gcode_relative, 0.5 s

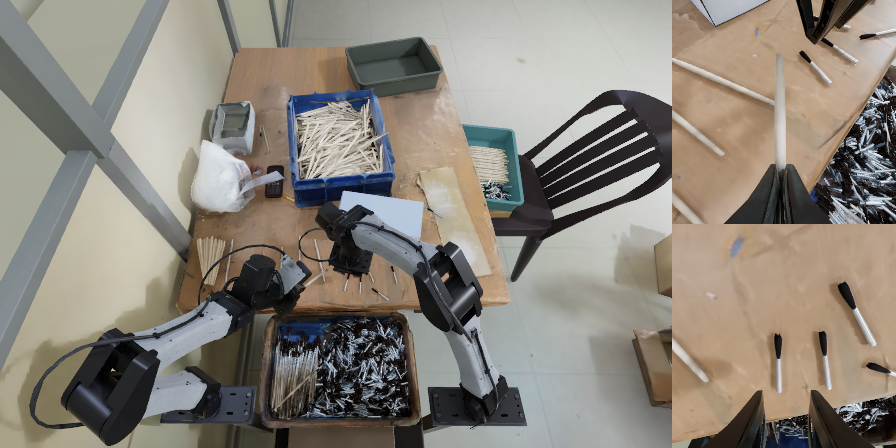R 317 -22 60, 1 1 -100, -27 -96 -1, 27. L 262 107 79, 45 -56 -70, -77 -63 1, 6. Camera -98 -2 952, 54 2 -84, 1 -100 -2

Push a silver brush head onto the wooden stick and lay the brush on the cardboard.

T1 G91 G1 X-2.8 Y-1.5 Z-7.3 A-0.6 B1.0 C-0.1 S27.1
T2 G91 G1 X0.7 Y0.2 Z-1.7 A0.3 B0.0 C0.2 S0.0
